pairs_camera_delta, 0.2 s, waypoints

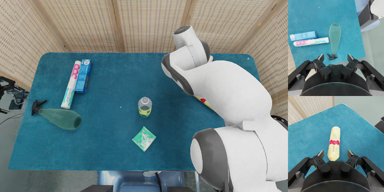R 291 -58 841, 44 61 66, -58 75 -31, 85. L -549 22 671, 17 40 90, -25 90 -35, 85. Camera 890, 0 -36 -93

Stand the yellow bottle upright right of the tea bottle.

R: position x=+11 y=+5 z=+26 rotation rx=+2.2 ry=+0.2 rz=+4.4 grip=+1 | L: position x=+0 y=+0 z=+0 rotation rx=-0.1 ry=-0.6 rz=-0.4
